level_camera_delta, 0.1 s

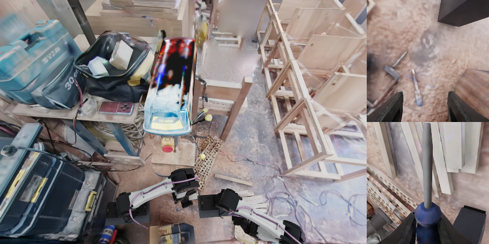R 335 1254 119, -14 80 59, -16 57 -81, 19. L 33 1242 166, 33 94 -11, 24 -20 -95, 41. Camera 1403, 0 83 55, 100 0 0

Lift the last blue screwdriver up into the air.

R529512458476521501481 L459531496503506507499
